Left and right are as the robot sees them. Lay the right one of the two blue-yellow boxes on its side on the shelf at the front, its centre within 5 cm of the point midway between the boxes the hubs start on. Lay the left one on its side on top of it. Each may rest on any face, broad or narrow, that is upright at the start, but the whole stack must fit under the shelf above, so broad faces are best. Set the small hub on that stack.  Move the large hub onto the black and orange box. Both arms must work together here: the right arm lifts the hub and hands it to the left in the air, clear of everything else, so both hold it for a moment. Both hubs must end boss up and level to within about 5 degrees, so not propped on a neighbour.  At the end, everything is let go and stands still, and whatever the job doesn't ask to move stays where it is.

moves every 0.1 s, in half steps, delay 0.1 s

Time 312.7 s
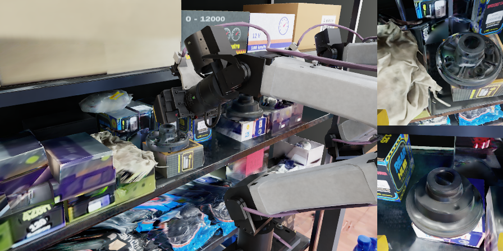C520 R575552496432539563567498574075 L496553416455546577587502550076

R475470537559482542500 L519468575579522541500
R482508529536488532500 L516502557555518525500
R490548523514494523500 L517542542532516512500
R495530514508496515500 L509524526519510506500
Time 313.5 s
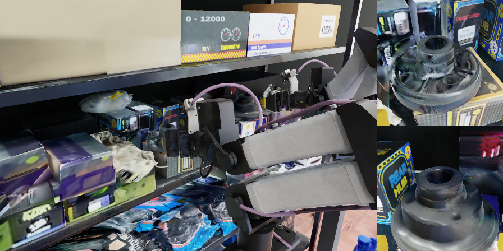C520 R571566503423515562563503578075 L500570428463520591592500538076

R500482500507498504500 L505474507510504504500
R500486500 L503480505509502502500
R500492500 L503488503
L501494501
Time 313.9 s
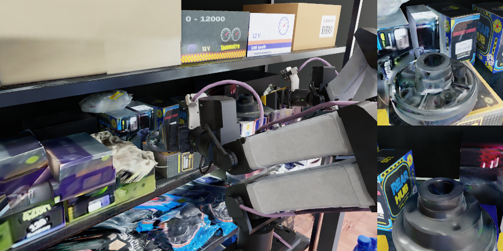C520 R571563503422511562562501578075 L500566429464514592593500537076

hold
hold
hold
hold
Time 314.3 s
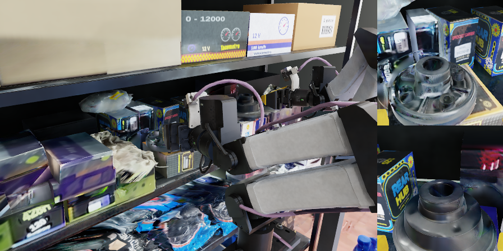C520 R571563503422511561562501579075 L500566429464513592593500537076

R496496520504522501500
R490490539510542504500
R467500549507538504500
R458512553503528503500
R458514562499518501500
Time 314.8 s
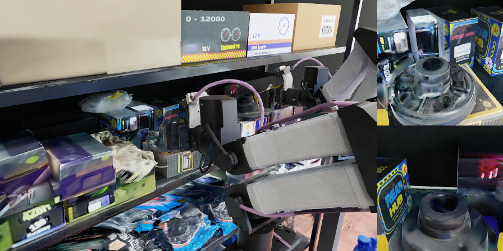C520 R565564506427510567568500574075 L500566429464513592593500537076

R454496566503512500500
R454482558507506501500
R453488544504500501500
R472498526
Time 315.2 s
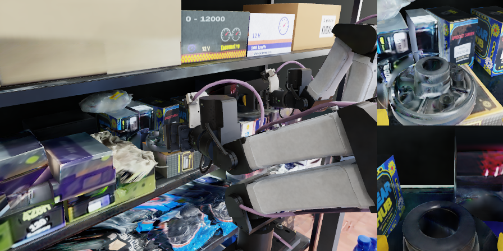C520 R557566514429512569570501572075 L500566429464513592593500537076

R485498516
R495496509
R496494507
R496494507
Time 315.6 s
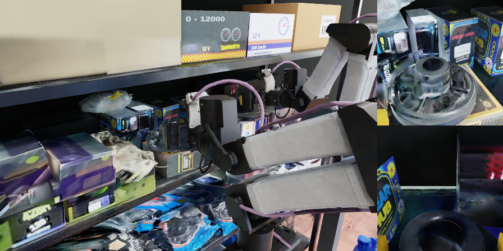C520 R555567515428513569569502572075 L500566429464513592593500537076

R496494507
R496496507
R498496506
hold
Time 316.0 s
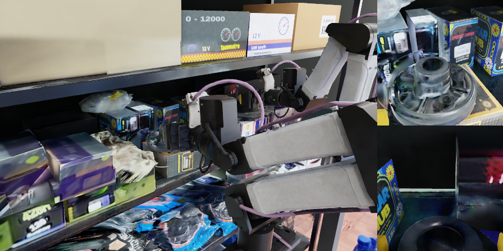C520 R554566516429512569570501571074 L500566429464513592593500537076

hold
hold
hold
R499502499499500499461 L500500500500500500518
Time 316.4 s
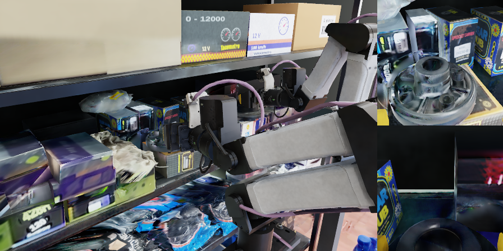C520 R555566517429512570570501571074 L500566429464513592593500537076

R499502499499500499461 L500500500500500500518
R500502500499500499479 L500500500500500500510
R503504500499500499485
R503504500499500499484
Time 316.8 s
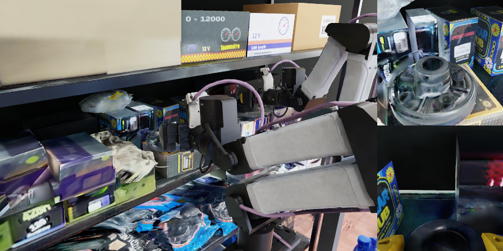C520 R554566516429511569570501571051 L500566429464513592593500537093

R501504499499498499484
R501504499
hold
R500428503528500511490
R499352504555500522490
R508352485557496524490 L488482511507478501500
R518350465560492526490 L474464520513454501500
R534364444554490524490 L496456553518450498500
R543388428546490520490 L504446573525448496500
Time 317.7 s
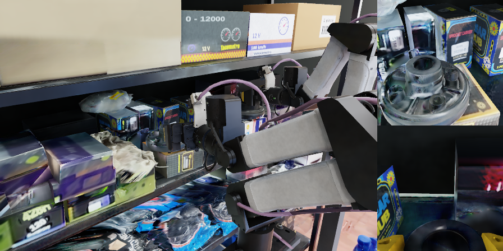C520 R557563514428507570570500572051 L504568434459517590591499542093

R555416420532492512490 L527452599525452499500
R565442421519496506490 L541462614525456499500
R584444427513504501490 L551476626521460500500
R597444433508508497490 L554484631518462500500
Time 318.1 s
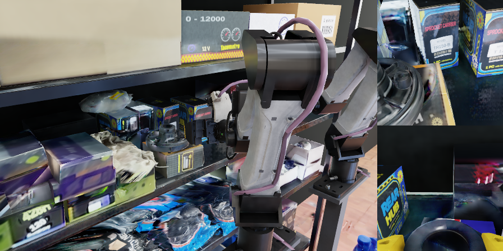C520 R567560504429506571571501571051 L515573451452522585587503549093

R606440456511514494490 L547490643516468503500
R609444474514518491490 L541508646509476505500
R609456501509524490490 L518514636506486502500
R610450520511526488490 L500514626504496501500
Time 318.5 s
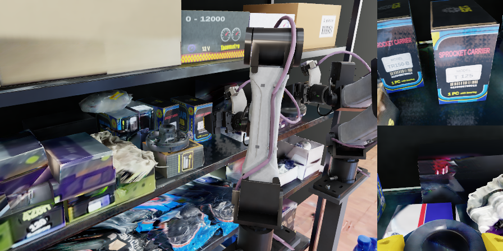C520 R589557499443509582582502557051 L526575477443518581582503557093

R599446530511526491490 L474508592506494500500
R591446533511524491490 L453508568506492500500
R549440523518510489490 L460510536500492500500
R518436513525500487490 L476508518
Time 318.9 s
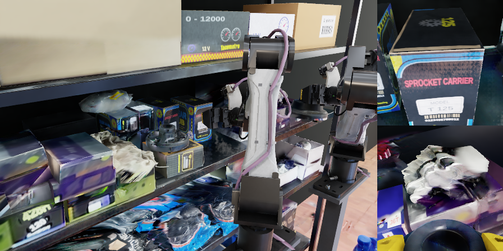C520 R609563503463521590593513535051 L522576491440515578579501561093

R495424509530492484490 L492504512
R492420509533490484490 L496506510
R492420509533490484490 L499506510
R492420509534490482490 L499506510
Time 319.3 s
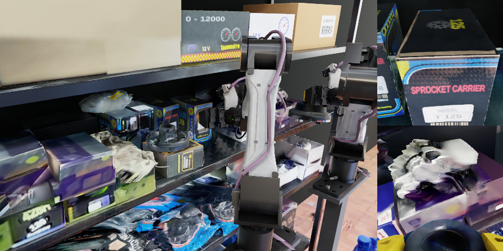C520 R609563503463522590593514534051 L521575492439515578579500561093

R493424507532492483490 L499506507
R495436506529494486490 L499508504
R496454504522496487490 L499506501
R500472506516498491490
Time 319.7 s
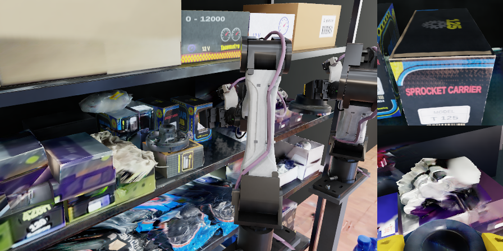C520 R608556504461516591592507538051 L522576493440515578579501561093

R503484505511500494490
R504490504507502495490
R504498504
R504504501
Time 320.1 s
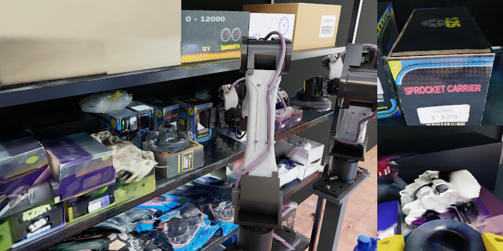C520 R608553504460511591592501540051 L522576493440516578579501561093

R504506501
R504506501
R504506501
R504506501
R504504501
R503504500
R501504501
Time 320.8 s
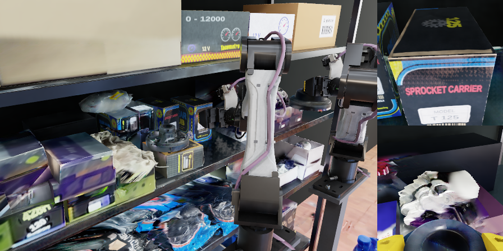C520 R608553504460511591592501540051 L522576493440516578579501561093

hold
hold
hold
hold
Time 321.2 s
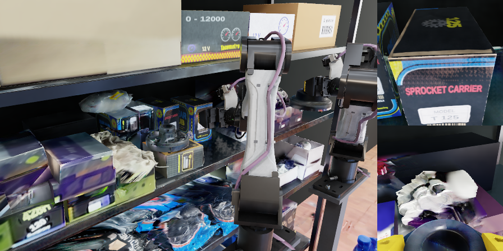C520 R609553505461512591592501539051 L522576493440516578579501561093

L494502513499502501500
L489504525497504500500
L479506535
L477508535
L477514535
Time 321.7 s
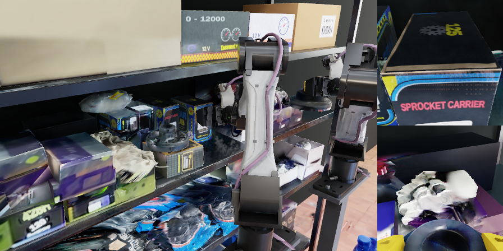C520 R609553505461512591592501539051 L519576497440515578579501561093

L478516534
L476514533499502501500
L473510530500498500500
L483506519
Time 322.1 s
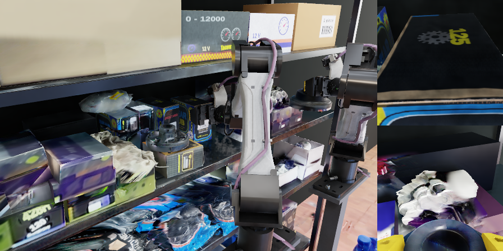C520 R609553505461512591592501539051 L513577503439515578579501562093

L494502510
L503502503
L504504501
L504504501
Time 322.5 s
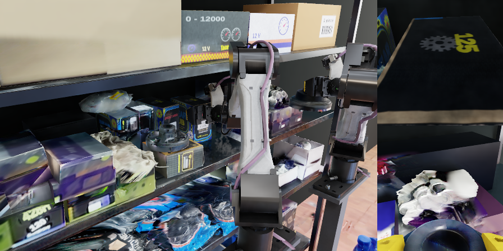C520 R609553505461512591592501539051 L512577504438515577578501562093

L504502501
L504502501
L504502501
hold
L501502501500500500465
L500502500500500500465
L499500499500500500478
L500502500500500500482
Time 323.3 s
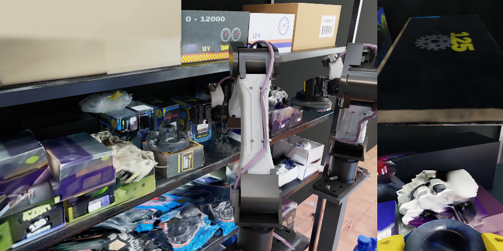C520 R609553505461512591592501539051 L512578504439515578579501561078

L500502500500500500483
L500500500500500500483
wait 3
L499454504520498499490
L498406509537498498490
L507392498524496516490
L518378486512496532490
L541378469500496548490
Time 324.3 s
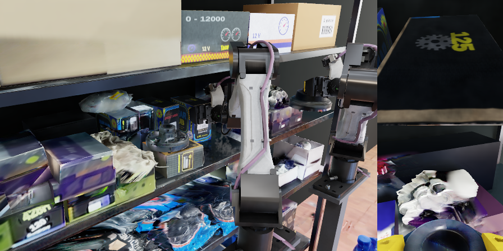C520 R609553505461512591592501539051 L513577504439515578579506561077

L561380455492498557490
L570388445488498559490
L570396442488498559490
L560404441488492559490
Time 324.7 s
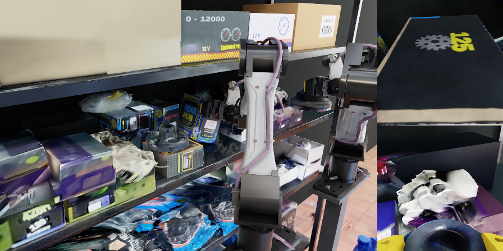C520 R609553505461512591592501539051 L524576500440514579577537552077

L552412439488488559490
L542420435484482560490
L536428430482476562490
L527440430478470564490
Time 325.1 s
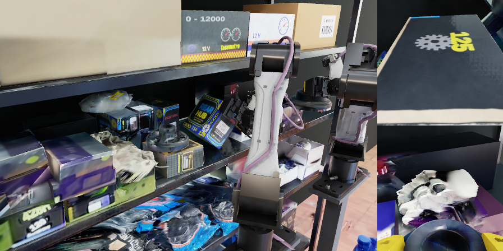C520 R609553505461512591592501539051 L536577492439512579561571536077

L521452431475466564490
L517476435468468563490
L518498438461468562490
L518518447462472552490
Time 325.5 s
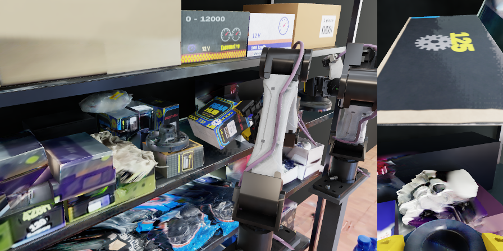C520 R609553505461512591592501539051 L544580483430504572523596516077

L521528455467476543490
L520534475483484525490
L518534492496492510490
L508512500507494498490
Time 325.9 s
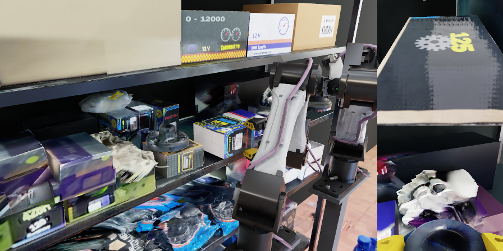C520 R609553505461512591592501539051 L548594478426503567500600496077

L501496499507496498490
L500502497
L500508497500500500490
L500508497
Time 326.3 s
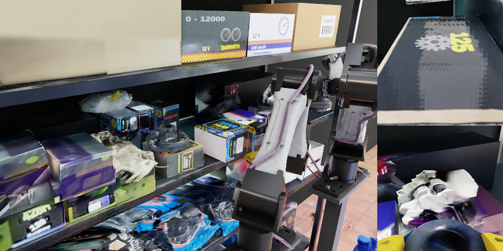C520 R609553505461512591592501539051 L548594479425502566500600497077

L498506496
L498506496
L498506496
L498506496
L498506496
L498506496
L498506496
L498506496
L498506496
L498506496
L498506496
L498506496
L500506497500500500518
L500506497500500500518
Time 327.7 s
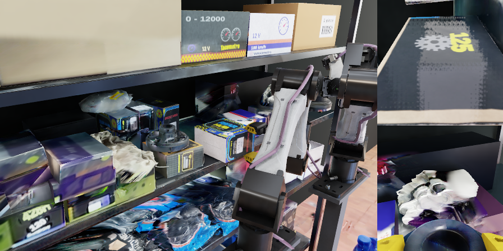C520 R609553505461512591592501539051 L548595478425502566501600498078

L500502497500500500514
L503492503
L503490503
L503490503
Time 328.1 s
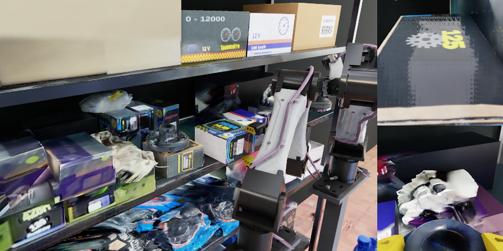C520 R609553505461512591592501539051 L548596478425503567501600497093

L503490503
L503490503
L500496482498504496500
L501504460498510490500
L501498442501518484500
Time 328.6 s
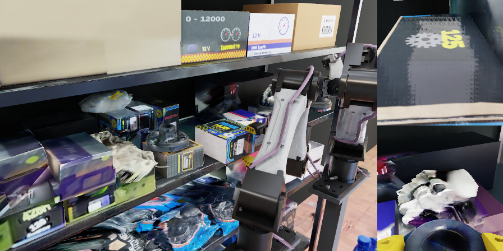C520 R609553505461512591592502539051 L548596477426503567501600496094

L501492436502520480500
L493488432508526467500
L487484430510528455500
L475468432520520432500
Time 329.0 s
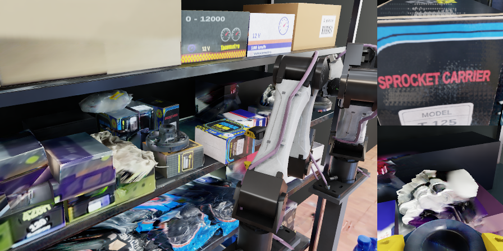C520 R609553505461512591592502539051 L547596464434510575508599493094

L468454440527512412500
L462428464542498396500
L454420480547488390500
L445418507556482392500
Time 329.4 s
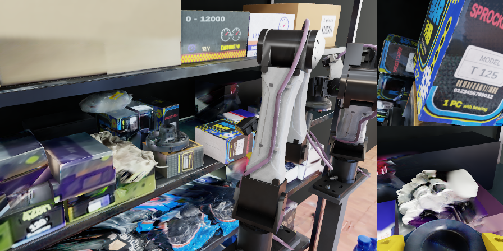C520 R609553505461512591592502539051 L542583456446520581547588510094

L442422523561480399500
L432438544566478411500
L424440561572476422500
L412458575568472435500
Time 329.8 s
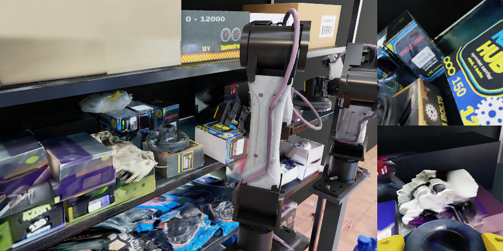C520 R609553505461512591592502539051 L530571459444520580577549541094

L407474583565472445500
L406494588551474455500
L403504588542478459500
L407498589532484467500
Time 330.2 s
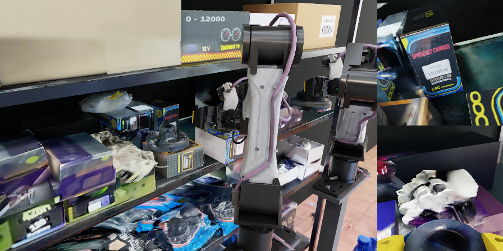C520 R609553505461512591592502539051 L511572472433517572574515565094

L412496587525490474500
L423494571518492486500
L435500555510494495500
L462502531
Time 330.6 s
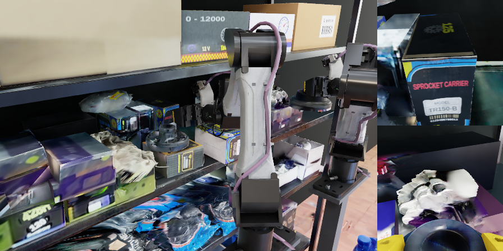C520 R609553505461512591592502539051 L499572483429515569570502572094

L481498518
L494492510
L495490509
L495490509
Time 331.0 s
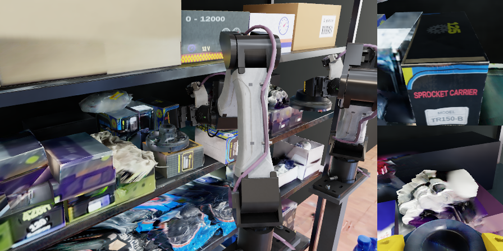C520 R609553505461512591592502539051 L496573485428516568569502572094

L495490509
L495490506
L495496503
hold
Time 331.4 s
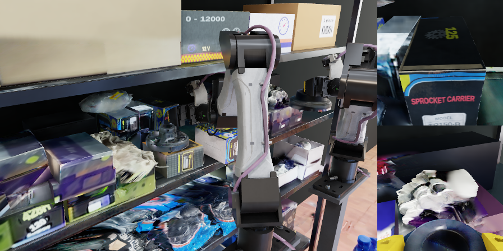C520 R609553505461512591592502539051 L495572486429515568569501572094

hold
hold
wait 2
L494502513497502500493
L487506523497506500493
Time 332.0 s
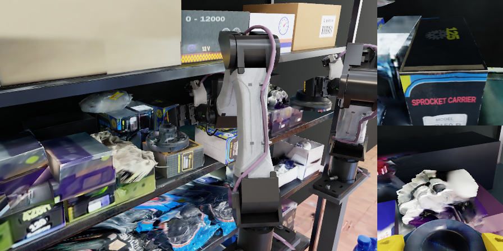C520 R609553505461512591592502539051 L495572486429515568569501572092

L479510530497504500500
L475518528494504500500
L475518528494502500500
L475516528494502500500
